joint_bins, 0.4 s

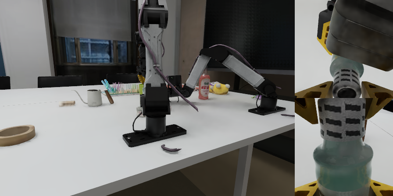R joints 42 143 77 61 -34 -15, 381 157 50, 24 97 -8, 96 -22 20, 39. L joints -21 105 89 -62 2 61, 367 168 123, 19 -10 -98, -97 -16 -17, 27. Camera -404 538 219, 88 -43 -21, -44 -90 0

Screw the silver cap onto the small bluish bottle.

129 128 128 128 128 128 79 129 127 127 130 129 175 42
